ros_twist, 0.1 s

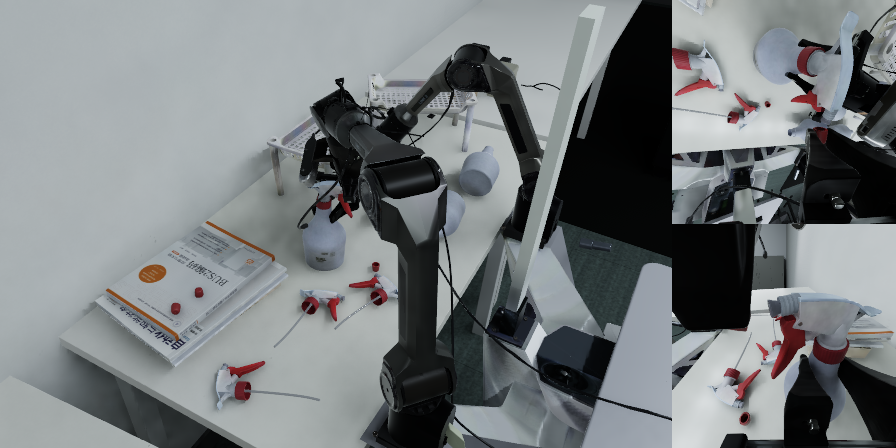R 342 -1 121, 6 96 -28, 100 -6 1, 35. L 269 -14 199, 0 -40 -92, 33 -86 38, 14. Camera -174 795 834, 41 -67 -62, -85 -52 0

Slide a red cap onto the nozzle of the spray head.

right_twist: {linear: {x: 0.000, y: 0.000, z: 0.000}, angular: {x: 0.00, y: 0.00, z: 0.00}}
right_gripper: {position: 0.000}
left_twist: {linear: {x: 0.000, y: 0.000, z: 0.000}, angular: {x: 0.00, y: 0.00, z: 0.00}}
left_gripper: {position: 0.007}
